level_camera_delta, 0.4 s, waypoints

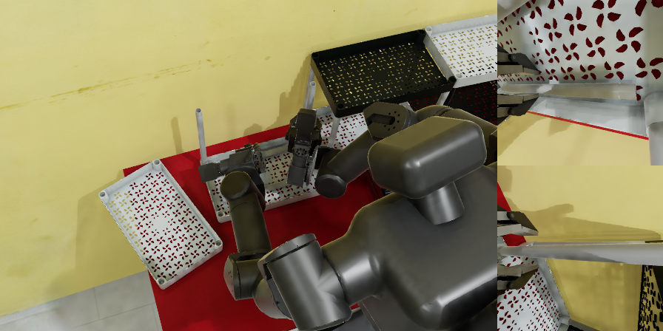R 165 1273 907, 17 36 92, 98 0 -18, 44. L 33 1346 830, 27 78 56, -26 -51 82, 27. Camera 1375, 0 86 51, 100 0 0

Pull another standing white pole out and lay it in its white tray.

R500500500500500500499 L498513492499500500501
